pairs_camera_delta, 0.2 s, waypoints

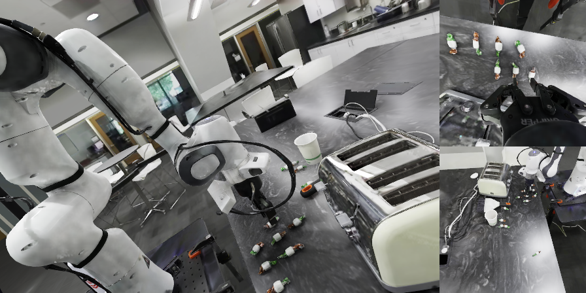R 145 209 634, 50 81 32, -30 -18 94, 42. Camera 512, -47 -82 -31

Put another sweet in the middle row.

position x=-15 y=-12 z=+34 rotation rx=-0.6 ry=-0.2 rz=+1.5 grip=+1
